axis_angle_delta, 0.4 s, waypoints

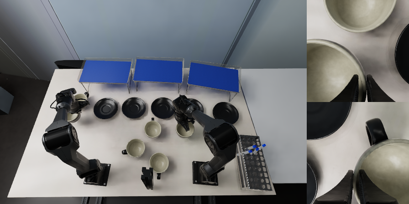R 260 -175 99, 5 -16 -99, -94 -35 1, 8. L 320 420 112, 16 6 -99, 35 -94 0, 8. Camera -129 -18 986, 50 0 -86, 0 -100 0

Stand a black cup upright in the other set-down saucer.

right position: 2.3 4.1 0.4; rotation: -0.01 -0.02 1.00 29.8; gripper: 0.0
left position: 3.7 -9.5 0.8; rotation: 0.00 0.02 -1.00 8.5; gripper: 0.0
